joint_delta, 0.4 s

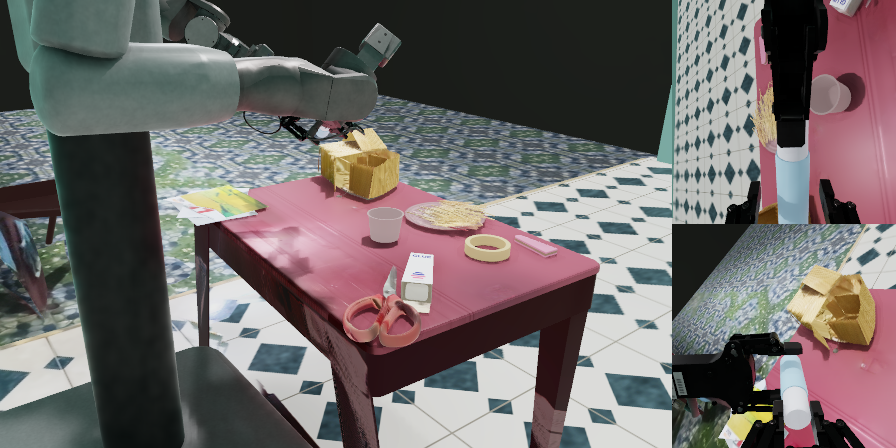R joints -16 2 -5 -101 11 36 43, 365 1 211, 47 81 -36, 53 -58 -62, 22. L joints -32 53 80 -107 14 18 -5, 396 59 188, 55 -58 -60, -70 7 -72, 51. Camera -217 -855 429, 54 76 -37, 82 -58 0

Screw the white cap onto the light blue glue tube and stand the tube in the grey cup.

R500500500500501500500478 L501500500501502504500501
